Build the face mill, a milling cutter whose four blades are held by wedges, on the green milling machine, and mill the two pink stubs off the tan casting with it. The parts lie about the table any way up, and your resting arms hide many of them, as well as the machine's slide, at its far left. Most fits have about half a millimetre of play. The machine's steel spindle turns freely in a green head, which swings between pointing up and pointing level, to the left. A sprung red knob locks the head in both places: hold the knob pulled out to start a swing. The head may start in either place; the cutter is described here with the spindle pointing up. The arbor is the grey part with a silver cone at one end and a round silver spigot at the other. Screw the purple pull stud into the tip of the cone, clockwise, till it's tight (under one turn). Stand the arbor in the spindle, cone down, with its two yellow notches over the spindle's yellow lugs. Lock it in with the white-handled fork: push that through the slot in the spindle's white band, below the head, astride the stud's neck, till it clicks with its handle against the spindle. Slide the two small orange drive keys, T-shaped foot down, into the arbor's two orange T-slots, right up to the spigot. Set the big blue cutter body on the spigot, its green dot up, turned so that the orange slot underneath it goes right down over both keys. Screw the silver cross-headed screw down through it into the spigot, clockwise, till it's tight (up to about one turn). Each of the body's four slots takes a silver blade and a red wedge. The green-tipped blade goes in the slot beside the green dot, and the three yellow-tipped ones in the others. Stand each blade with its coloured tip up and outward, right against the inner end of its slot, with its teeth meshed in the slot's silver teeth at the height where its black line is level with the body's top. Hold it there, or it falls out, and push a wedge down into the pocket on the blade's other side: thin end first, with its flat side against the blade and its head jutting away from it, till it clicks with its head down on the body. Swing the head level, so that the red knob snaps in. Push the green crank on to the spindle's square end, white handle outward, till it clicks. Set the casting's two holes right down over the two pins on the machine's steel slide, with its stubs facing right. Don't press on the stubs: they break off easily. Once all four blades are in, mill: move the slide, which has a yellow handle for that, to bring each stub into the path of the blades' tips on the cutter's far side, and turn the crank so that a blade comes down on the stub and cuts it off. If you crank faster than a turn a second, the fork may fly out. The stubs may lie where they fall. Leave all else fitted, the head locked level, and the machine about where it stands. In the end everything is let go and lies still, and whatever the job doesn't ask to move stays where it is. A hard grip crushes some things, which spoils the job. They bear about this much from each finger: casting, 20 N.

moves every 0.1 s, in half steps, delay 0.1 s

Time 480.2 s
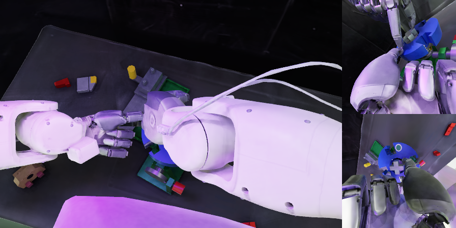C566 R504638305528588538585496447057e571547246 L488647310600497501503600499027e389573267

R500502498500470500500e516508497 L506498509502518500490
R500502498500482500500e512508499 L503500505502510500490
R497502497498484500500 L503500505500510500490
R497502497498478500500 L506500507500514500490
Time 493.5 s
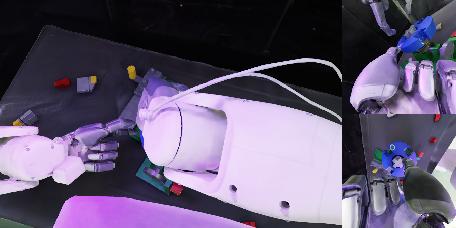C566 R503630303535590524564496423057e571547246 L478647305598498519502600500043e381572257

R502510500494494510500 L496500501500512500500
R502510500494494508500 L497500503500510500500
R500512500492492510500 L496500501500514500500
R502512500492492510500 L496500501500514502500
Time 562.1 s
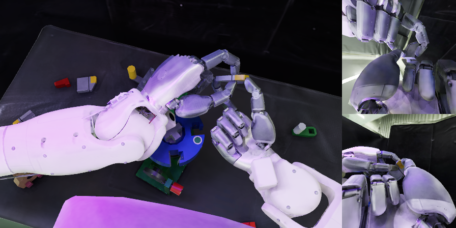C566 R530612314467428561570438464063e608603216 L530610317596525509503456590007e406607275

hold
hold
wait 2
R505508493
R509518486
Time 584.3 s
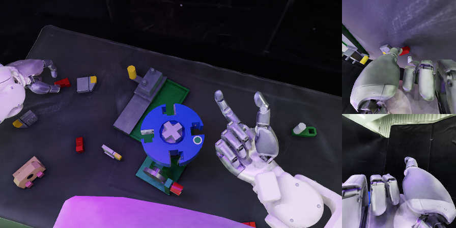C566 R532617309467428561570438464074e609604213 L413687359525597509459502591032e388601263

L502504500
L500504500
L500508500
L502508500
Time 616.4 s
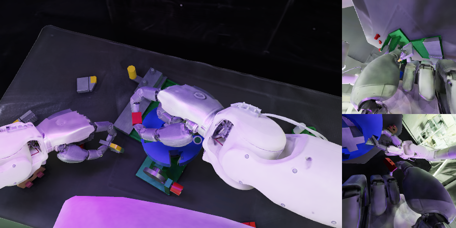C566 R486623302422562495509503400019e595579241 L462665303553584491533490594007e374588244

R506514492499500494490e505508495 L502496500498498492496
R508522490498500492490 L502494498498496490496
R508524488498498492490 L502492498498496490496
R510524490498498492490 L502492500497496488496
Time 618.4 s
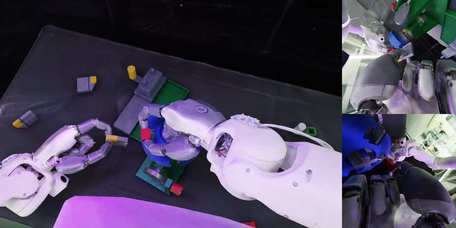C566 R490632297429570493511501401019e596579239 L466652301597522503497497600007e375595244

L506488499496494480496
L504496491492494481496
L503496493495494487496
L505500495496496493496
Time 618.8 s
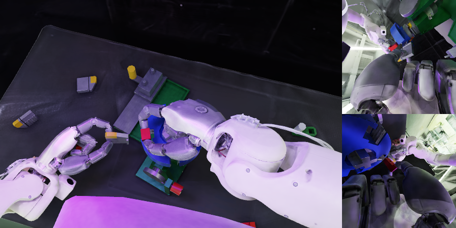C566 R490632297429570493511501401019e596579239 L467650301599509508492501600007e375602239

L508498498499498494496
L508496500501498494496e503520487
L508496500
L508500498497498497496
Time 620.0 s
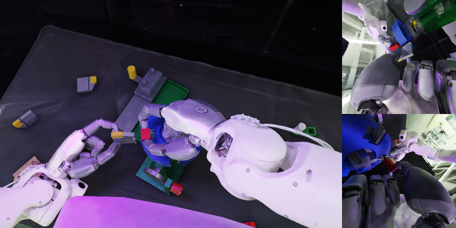C566 R490632297429570493511501401019e596579239 L471649300599500511489505599007e376611233

L506496501501500496496e506520480
hold
hold
hold
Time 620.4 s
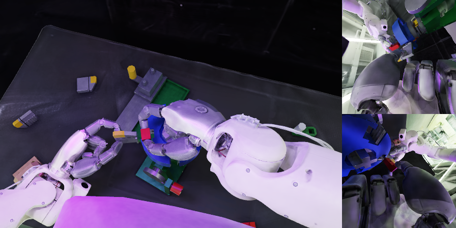C566 R490632297429570493511501401019e596579239 L472648300599498512488505599007e377614231

hold
L502500500
L506500499
L504500499
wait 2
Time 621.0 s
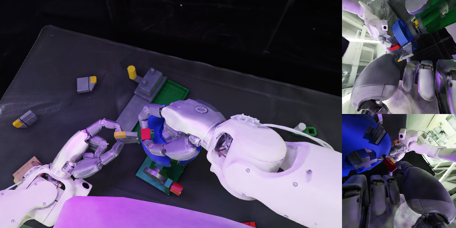C566 R490632297429570493511501401019e596579239 L473648300599497511489505599007e378614231

hold
L500498502
L501498504
hold
Le500504492
Le500504492
hold
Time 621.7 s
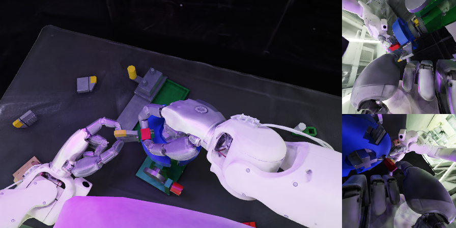C566 R490632297429570493511501401019e596579239 L473648301599497512489505599007e378615231

hold
hold
hold
L502500500
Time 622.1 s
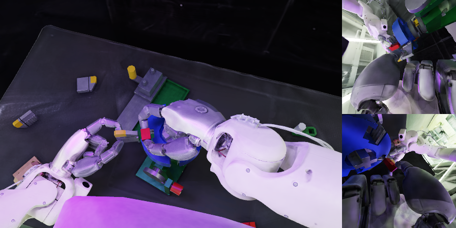C566 R490632297429570493511501401019e596579239 L473648301599497512489505599007e378615231

L506500499
L508500500
L506500501e507516484
L506500501e506518480
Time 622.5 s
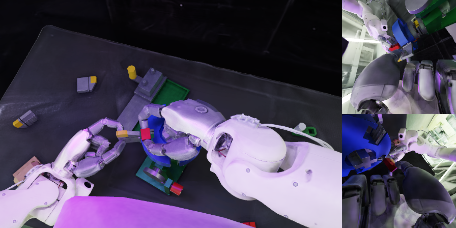C566 R490632297429570493511501401019e596579239 L474648301599497511489505599007e378616230

L506502499
L506500501
L506500501
L506500501
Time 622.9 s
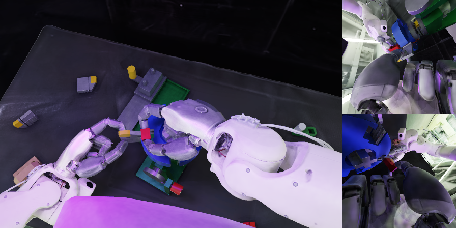C566 R490632297429570493511501401019e596579239 L475648301599497511489505599007e379618228

L506500501e507516484
L506500501e508518482
L506502499
L506500501
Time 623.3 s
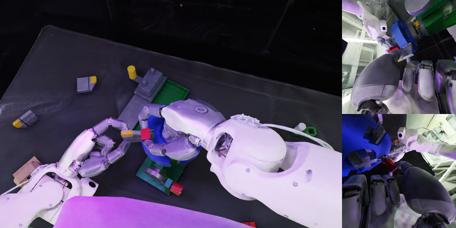C566 R490632297429570493511501401019e596579239 L477648301599497511489505599007e380620226

L508500500
L508500500
L506500501e507514486
L507500503e509516484
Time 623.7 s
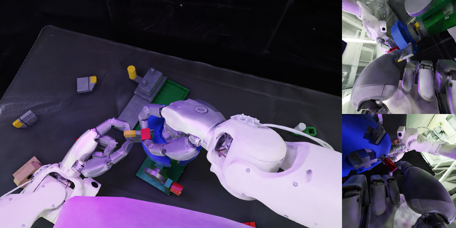C566 R490632297429570493511501401019e596579239 L478648301599497511489505599007e381622226

L506502501
L506500501
L506500501
hold
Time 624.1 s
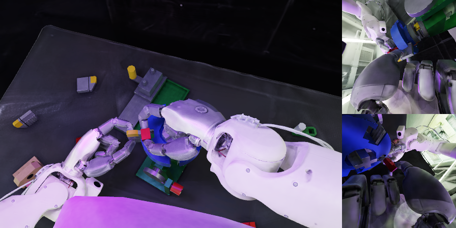C566 R490632297429570493511501401019e596579239 L480648301599497511489505599007e383624225

hold
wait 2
R500502500498502500490 L502500502
R500506502498506498490 L503500503
R498504502 L503498503
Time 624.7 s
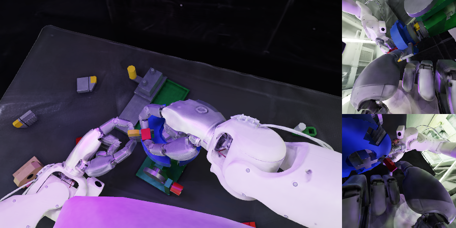C566 R490632297429570493511500401019e596580239 L480648301599497512489505599007e383624225

R498504502498504500490 L505500503
R499506504498506500490 L504500501
R498506502500506500490 L504500499e506510488
L504500501e508512488
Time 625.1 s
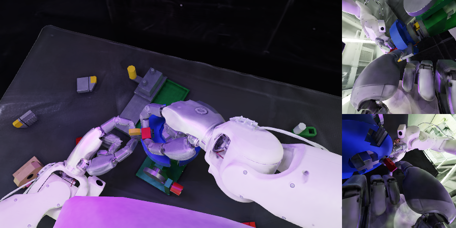C566 R490633298430571495507499400019e596580240 L481648302599497512489505599007e383625225

L506500501
hold
hold
hold
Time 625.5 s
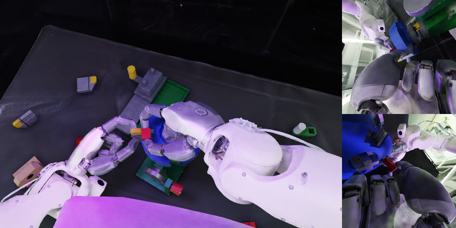C566 R489634298429571496505499400019e596580240 L481648302599497512489505599007e385627224

hold
R500500502500502500490
R500502502500504502490
hold
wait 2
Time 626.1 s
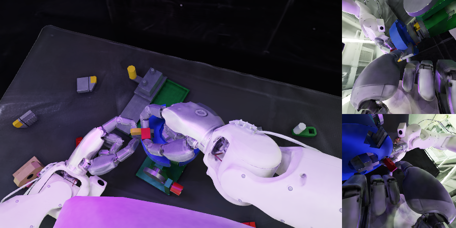C566 R489634298429570497504499400019e596581240 L481648302599497512489505599007e385627224

hold
R500502502
R498506502
R498508500
R500504500
R500506500
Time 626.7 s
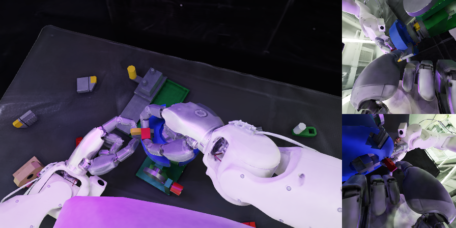C566 R489635298429570497504500400019e596581240 L481648302599497512488505599007e385627224

R500500500
hold
hold
hold
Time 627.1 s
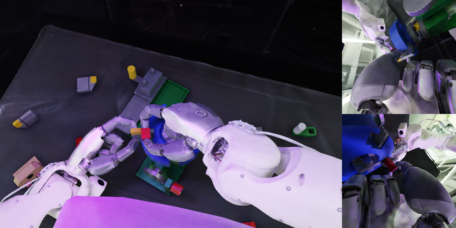C566 R489635298429570497504500400019e596581240 L481648302599497512488505599007e385627224

hold
R502498500
R502494500
R502496500
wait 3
R500500500500502502490
R500498500503504505490
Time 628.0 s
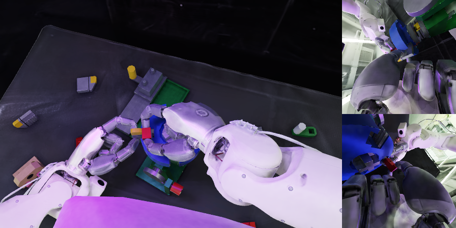C566 R490634298429570497503500400019e596581240 L482648302599497512489505599007e385627224

hold
hold
hold
hold
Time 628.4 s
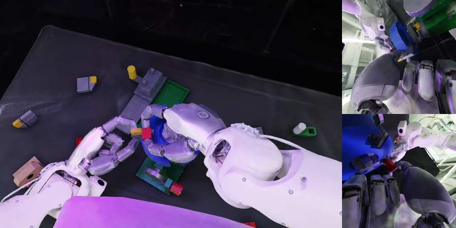C566 R490634298427569499502501400019e597581239 L482648302599497512489505599007e385627224

R500504500
R500506500
R500506500
R498504500
R498506500
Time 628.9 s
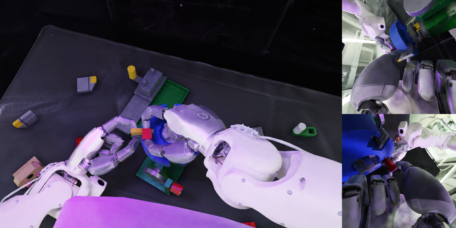C566 R490635298427569499502501400019e596582239 L481648302599497512489505599007e385627224

R500506500
R500500500
R500500500
hold
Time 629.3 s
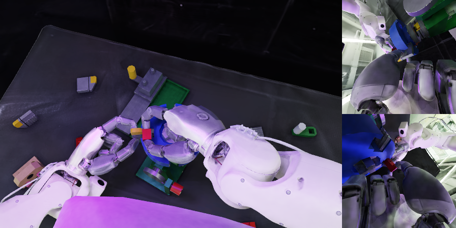C566 R490636298427569499502501400019e596582240 L481648302599497512488505599007e385627224

hold
R500492500
R500484500
R500490500
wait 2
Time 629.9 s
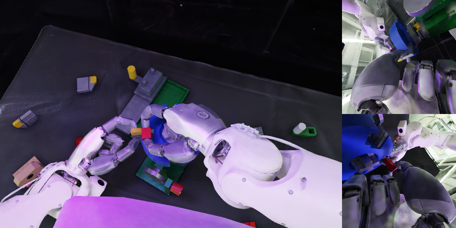C566 R490634298427568499502501400019e597581239 L481648302599497512489505599007e385627224

hold
L496500501500502498496
L494500499500504498496
L494500501502504498496
L497500503
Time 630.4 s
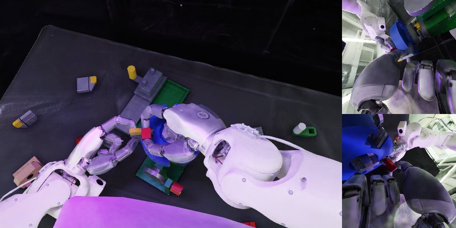C566 R490634298427569499502501400019e597581239 L481648302599496510490505599007e384626224

L498500502
L500500502
L505500503e510512488
L505500503e509514486
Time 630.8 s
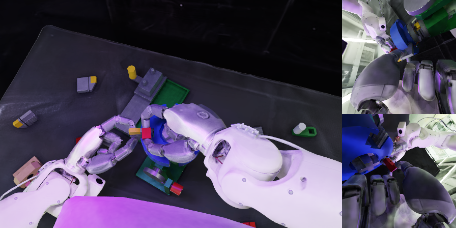C566 R490634298427569499502501400019e597581239 L481648302600496509491504600007e385627224

L504502501
hold
hold
hold
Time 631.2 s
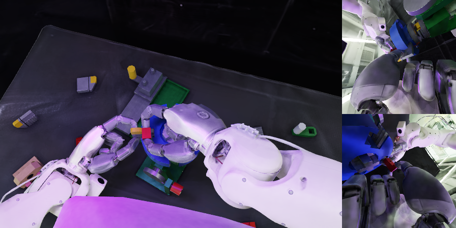C566 R490634298427569499502501400019e597581239 L482648302599495509491504600007e386629222

hold
R500500502500502498490
R500500502500504498490
hold
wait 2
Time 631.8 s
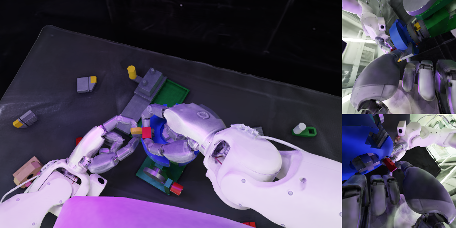C566 R490634299428569500500501400019e596581239 L482648302599496509491504600007e386629222

hold
R500504502
R500506500
R500508500
R500504500
R500504500
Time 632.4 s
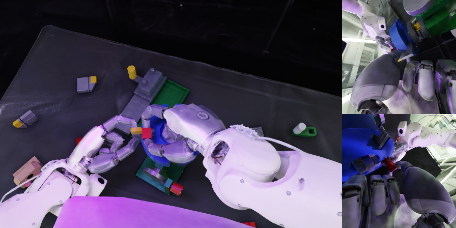C566 R490635299428569501500501400019e596582240 L482648302599496509491504600007e386629222

R500506500
R500508500
R500506500
R500506500
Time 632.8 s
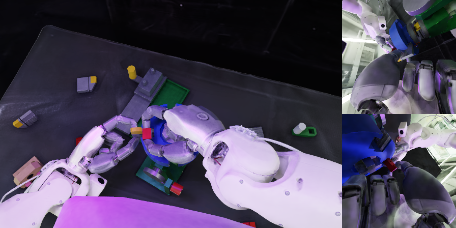C566 R490636299428569501500501400019e596582240 L482648302599496509491504599007e386629222

R500506502
R500508500
R500506500
hold
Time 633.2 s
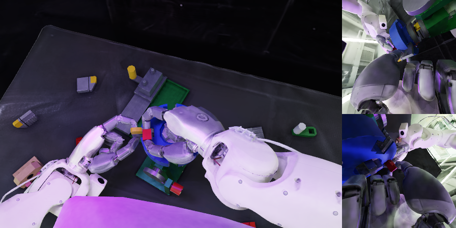C566 R490637299428569500500501400019e596583240 L482648302599496509491505599007e386629222

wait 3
R500500500500500500515
R500500500500500500515
R500500500500500500513
hold
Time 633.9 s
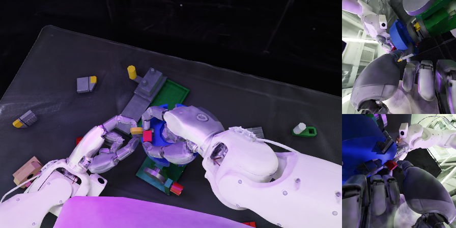C566 R490637299428569501500501400027e596583240 L482648302599496509491505599007e386629222

hold
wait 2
R500484500
R500468500
R502478502
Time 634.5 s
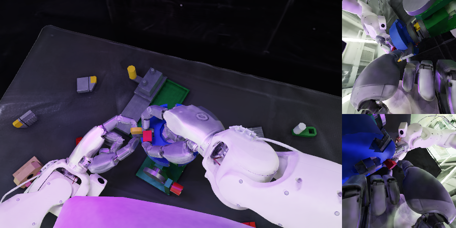C566 R490635299428569500500501400028e596582240 L482648302599496509491505599007e386629222

R502494500
hold
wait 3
R496500501
R494500501
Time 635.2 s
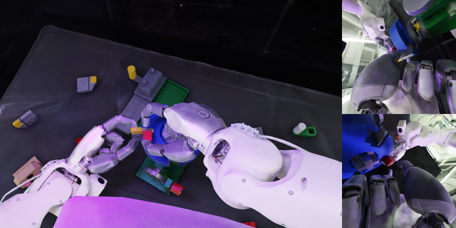C566 R490633299428569501500501400028e596581239 L482648302599496509491505599007e386629222

R492500500
R492500500
R494500499
R498500500500500500470
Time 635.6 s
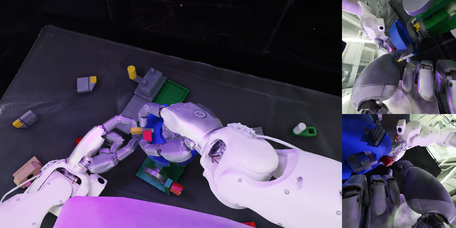C566 R488633299428569500500501400028e596581240 L482648302599496509491505599007e386629222

R500500500500500500470
hold
hold
hold
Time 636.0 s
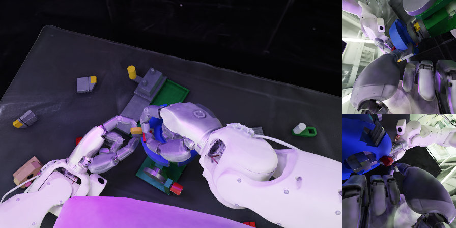C566 R488634299428569500500501400000e595581240 L482648302599496509491505599007e386629222

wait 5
R500502500
R500506500
R500506500
R500506500
R500506500
R500506500
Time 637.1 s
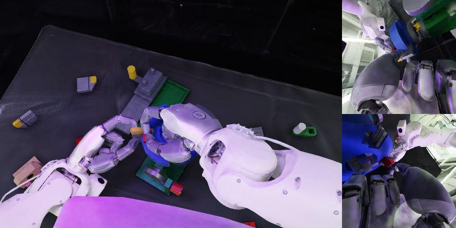C566 R488635299428569500500501400000e595582241 L482648302599496509491505599007e386629222

R500506500
R498508500
R500508500
R500506500e495492503
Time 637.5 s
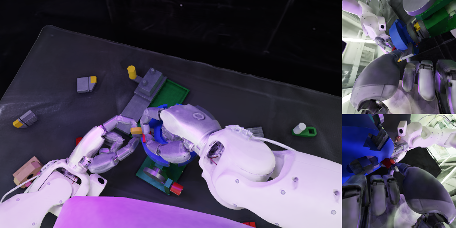C566 R488636299428569500500501400000e595582241 L482648302599496509491505599007e386629222

R500508500e495492505
R500506500
R500508500
R500510500
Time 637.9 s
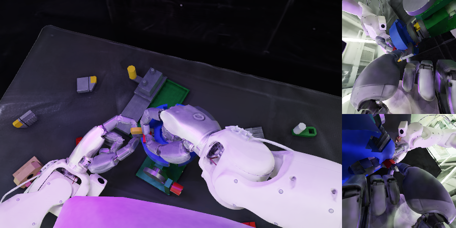C566 R488637299428569501500501400000e594581242 L482648302599496509491505599007e386629222

R500508498
R500500500
hold
hold
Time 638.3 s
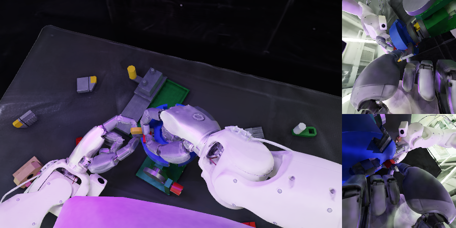C566 R488637299428569501500501400000e594581242 L482648302599496509491505599007e386629222

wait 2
R500504498
R502508498
R502508498
R501510496
R501512496
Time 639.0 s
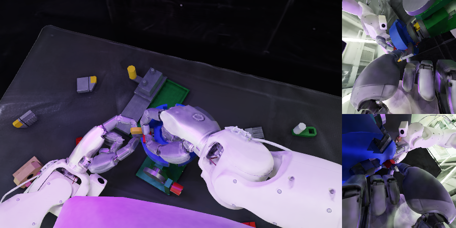C566 R488637299427569501500502400000e594582242 L481648302599496509491505599007e386629222

R503512495
R503512495
R503510495
R503510495
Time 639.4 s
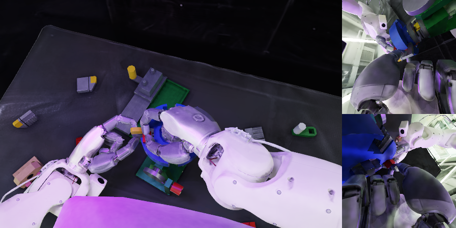C566 R488638299427568502500502400000e594582242 L481648302599496509491505599007e386629222

R501510496
R501510496
R503510495
R503510495
R501510496
R502512498
R503512497
R503510497
R503510497
R503510495
R503510495
R502510498
R502510498
R503510495
R503508495
R503508497 L500500500500500500517
R502510498 L500500500500500500517
R502510498 L500500500500500500510
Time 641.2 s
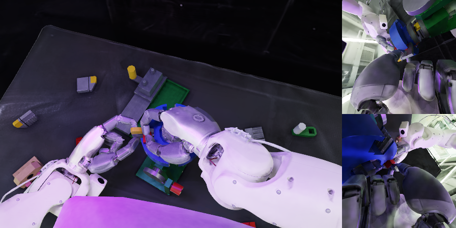C566 R488638299427569501500502400000e594582242 L482648302599496509491504600013e386629222

R502504498
R502504498
R502504498
R502504498
R502504500
R502504500
R502504498
R502504498
R502504498
R502504500
R502504500
R502504498
R502508498
R502510498
R502510498
R503512495
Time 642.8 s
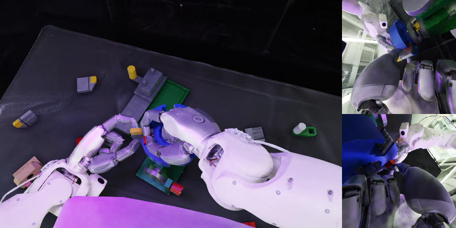C566 R488639299427569501500502400000e594582242 L481648302599496509491505599018e386629222

R503512495
R503510495
R503510495
R503510497
R503510497
R503510495
R503510495
R503510497
R502504498 L496500499
R502496498 L491500498
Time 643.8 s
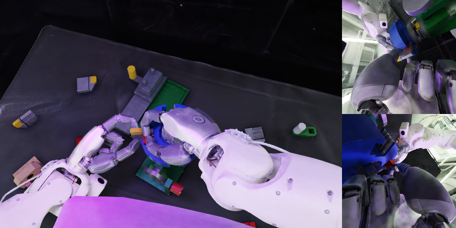C566 R488639299427568501500502400000e594582242 L481648302599496509491504600018e386629222

R502492498 L490502500
R502490500 L490502500
R500488502 L490502500
R500488500 L492502500
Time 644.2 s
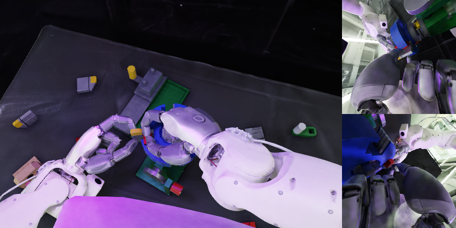C566 R488637298428569500500501400000e595581241 L480648302599495509491504600018e385628222

R500488500 L492502500e503504485
R500490502 L492502500e504506483
R500492502 L494504499
R500492500 L494502501
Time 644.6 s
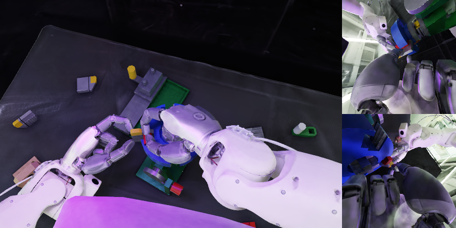C566 R488635298428569500500501400000e595580241 L478648302599495509491504600018e385628220

R500492500 L494502501
R500492502 L494502499
R500492502 L494502499
R500492500 L496502501e505506487
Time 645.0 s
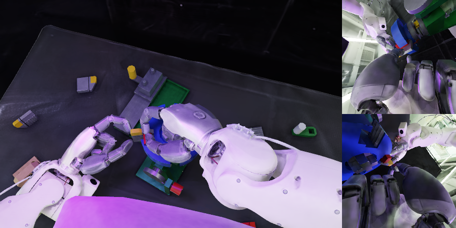C566 R488634299428569500500501400000e595579241 L477648302599495509491504600018e385628219

R500492500 L496502501e507506484
R500492502e496486501 L494502499
R500492502e496484501 L494502499
R498492500 L494502499
